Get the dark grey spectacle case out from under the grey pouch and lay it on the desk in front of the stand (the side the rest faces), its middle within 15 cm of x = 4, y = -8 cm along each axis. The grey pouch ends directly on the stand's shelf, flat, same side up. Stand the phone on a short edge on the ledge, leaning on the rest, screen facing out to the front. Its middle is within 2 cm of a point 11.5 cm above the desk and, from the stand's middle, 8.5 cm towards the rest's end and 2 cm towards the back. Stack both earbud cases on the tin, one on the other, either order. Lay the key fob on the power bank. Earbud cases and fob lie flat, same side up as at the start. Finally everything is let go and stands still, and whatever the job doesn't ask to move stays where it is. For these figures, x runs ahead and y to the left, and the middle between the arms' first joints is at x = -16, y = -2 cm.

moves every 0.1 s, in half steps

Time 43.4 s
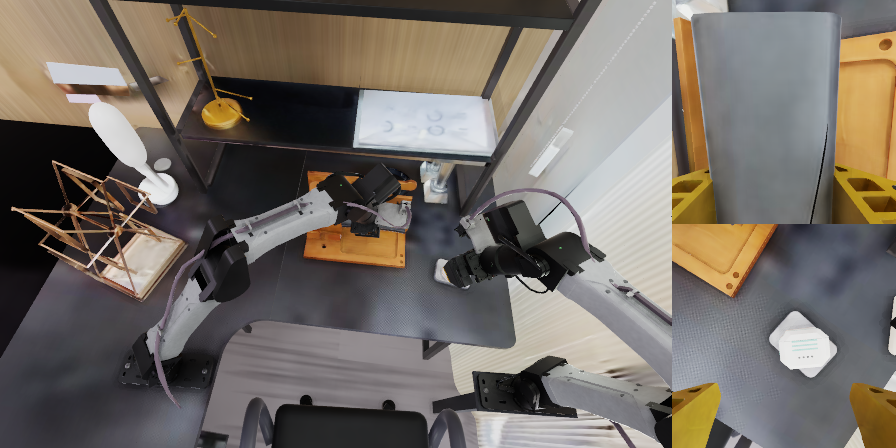C559 R572673329481591536590501544081 L525682365532585541492546411053

L500460466502500500490
L492460433
L489450412
L450450415503498492490
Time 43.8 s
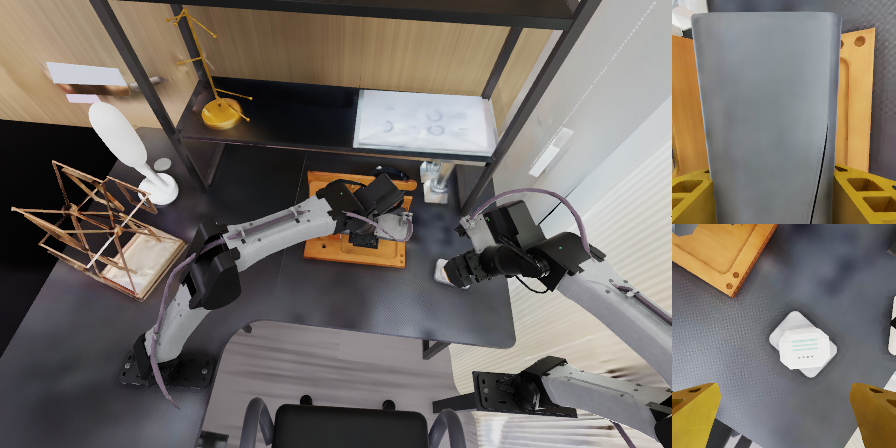C559 R572673329481591536590501544081 L524679354531587539488545411053

L418458430503496490490
R487504505501494494500 L371474448503494494490
R477508509503488488500 L347484463500494496490
R447500524513472477500 L334492470
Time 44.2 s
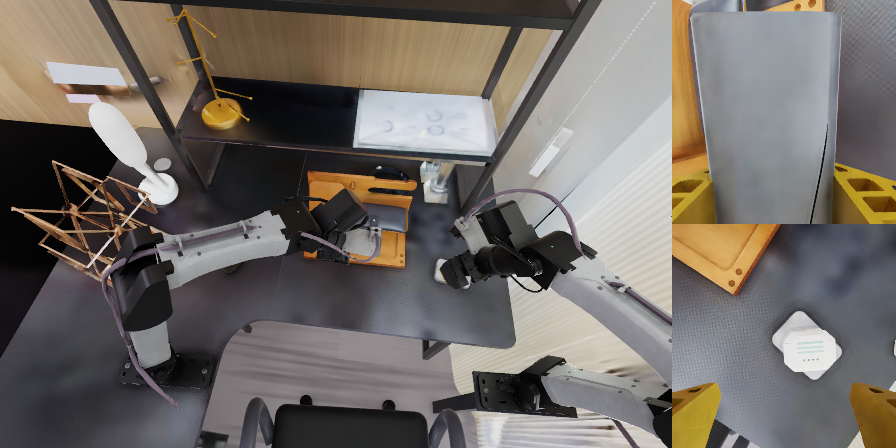C559 R571674329482592534589500546082 L507674345533585541490546412053

R427486537524458469500 L332494472
R398470556539442458500 L339494466
R382456572548432451500 L344498461
R374454577553426444500 L365500465
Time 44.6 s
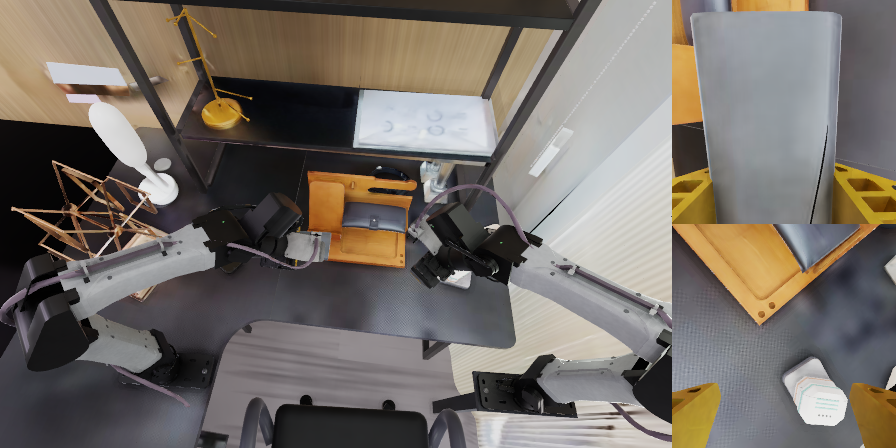C559 R551675335488589543566475571082 L474671340532584543494547412053

R375456580554422440500 L383504468
R382458576554424440500 L419510472498506502490
R386458573551426442500 L444516477496506502490
R416480574540444452500 L474520485496506502490
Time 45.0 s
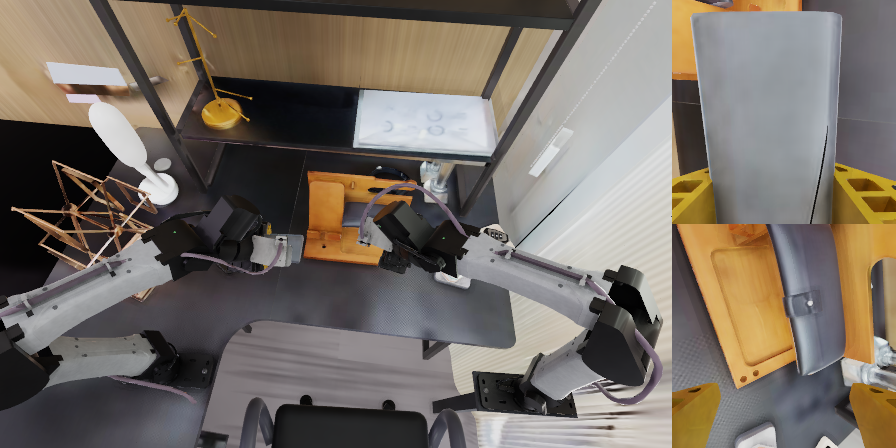C559 R531674346489580559525445580082 L461669337533583544494549413053

R444500578531460463500 L485522488494504501490
R472510563519478476500 L493522489494504501490
R484510546512486483500 L493520489494502501490
R494492535509494493500 L493520491494502501490
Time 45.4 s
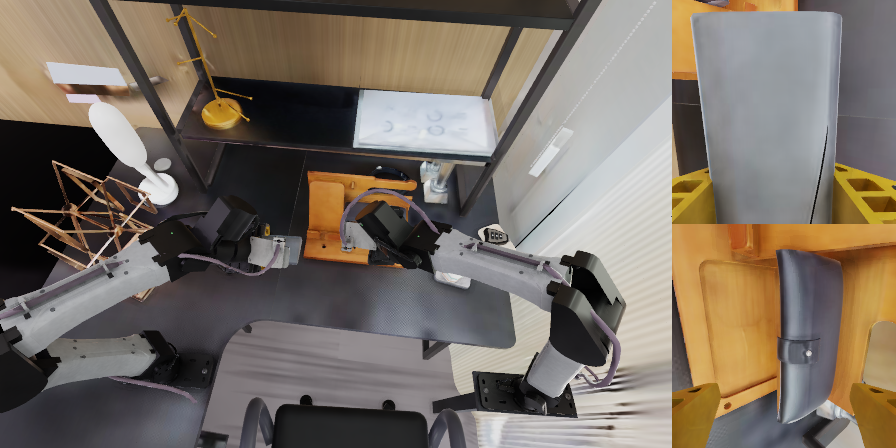C559 R526680352490578562507438578082 L460670336534584543492548413053

R496478530508498497500 L493518491494500501490
R495474526508500499500 L495514493
R495474524508502501500 L498508496
R497478522508502501500 L498504498
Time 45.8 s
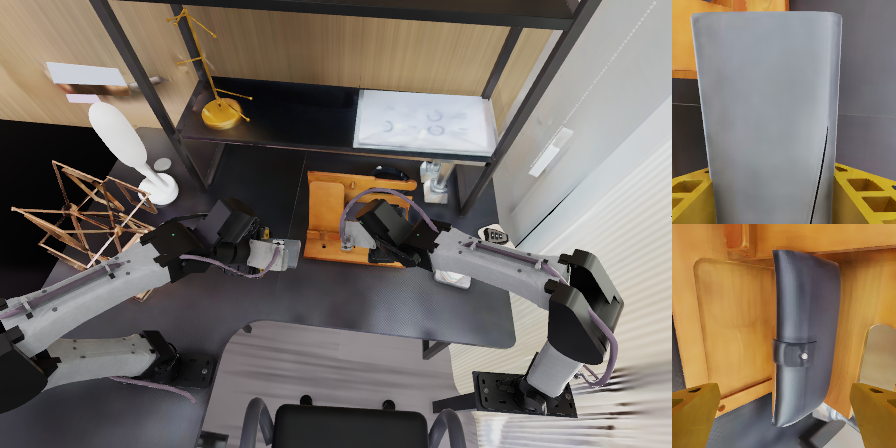C559 R525680353490577563505437578082 L460672335533585541492546412053

R498478520508502501500
R498482518506502501500
R499488512
R501494506
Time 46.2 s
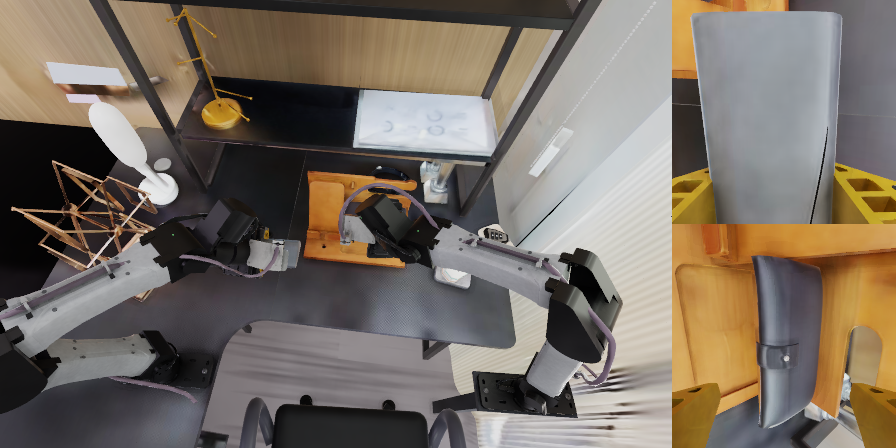C559 R525677355490575565506435576082 L460672335534585541492546412053

hold
hold
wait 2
R505520505498500498500
R511540511497500496500
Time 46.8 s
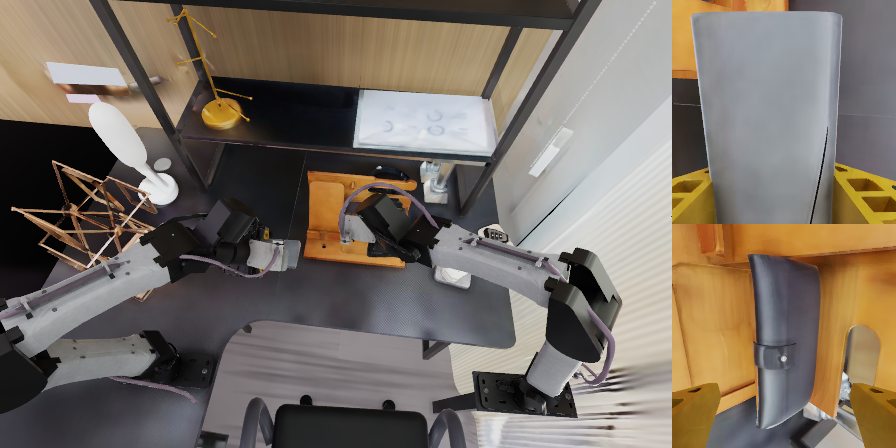C559 R525677357490575566507434575082 L460672335534585541492546412053

R513556524497500496500
R514568530495500495500
R510564537494500497500
R503556539496498500500
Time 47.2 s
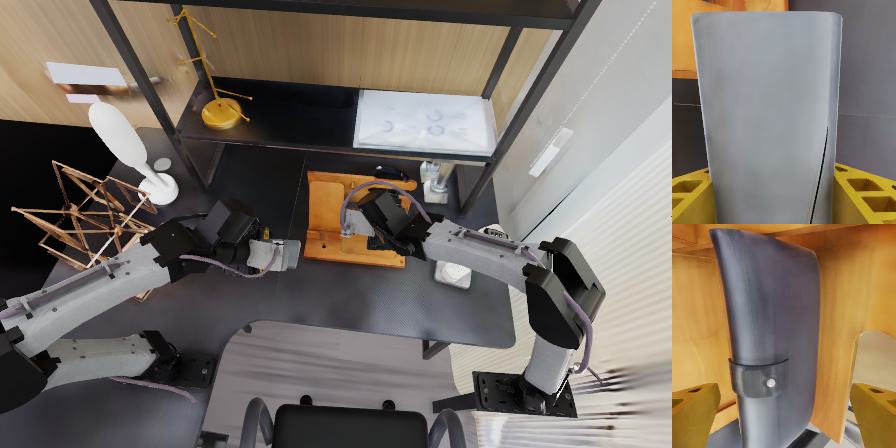C559 R527685365492574567509433574082 L460672335534585541492546412053

R497542528
R492526519496494503500
R489522509496494503500
R489524507496494503500
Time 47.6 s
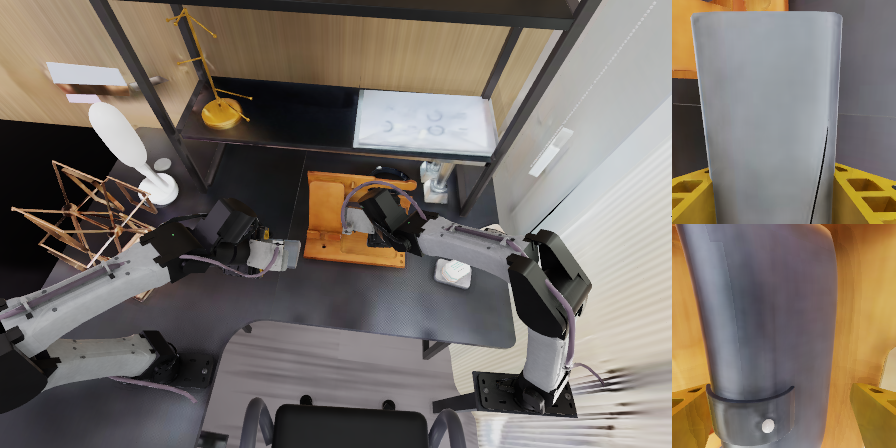C559 R527690369493574567508434574082 L460672335534585541492546412053

R494526501494496501500
R494526499494496501500
R494516497494496503500
R492508497496496503500
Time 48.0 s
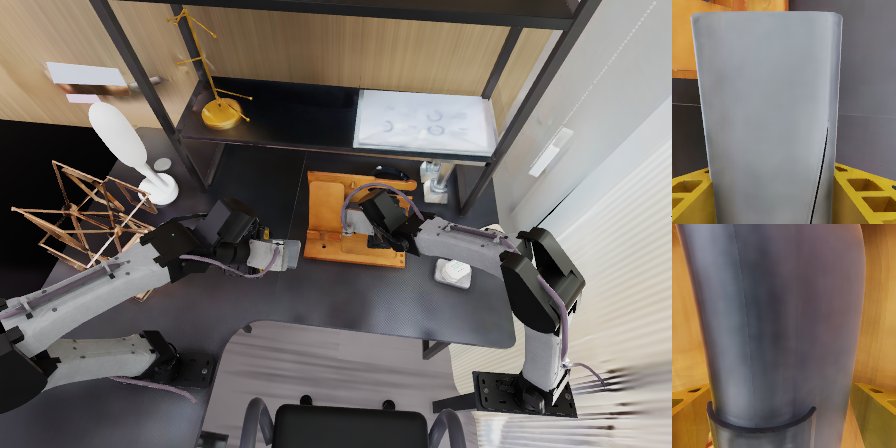C559 R528693369494575566508435575082 L460672335534585541492546412053

R491504495496496503500
R491502495498496504500
R491502495498496504500
R491502495498496504500
R492502497
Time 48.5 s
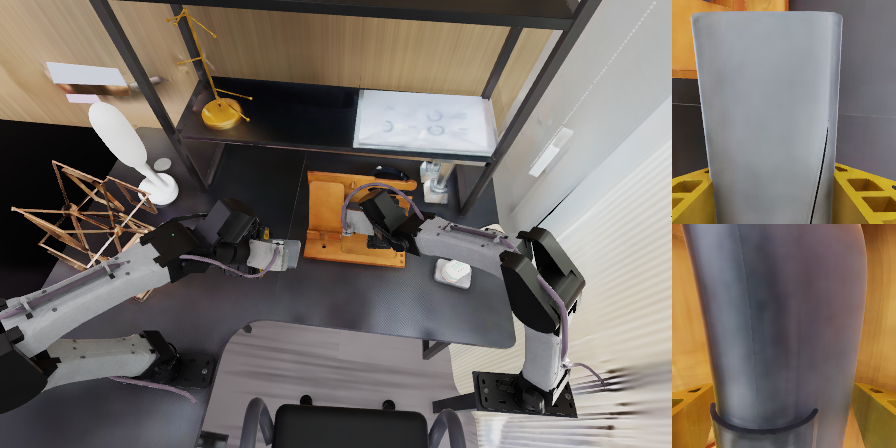C559 R527693369492576565507435576082 L460672335534585541492546412053

R494502497
R496502498
hold
hold
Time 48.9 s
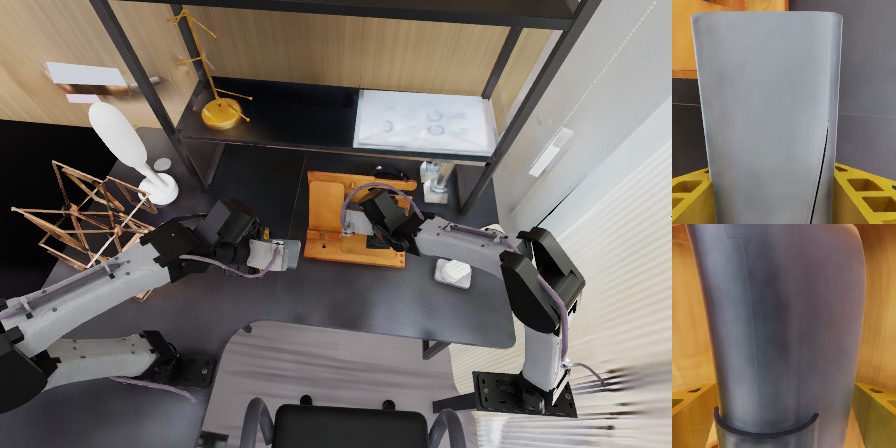C559 R527693369491576565508436576082 L460672335534585541492546412053

hold
R500504496
R501508494498500498500
R503508494
R503508494
R495490495498500502500
R486472498499500506500
R485472490495500507500
R486474482491500507500
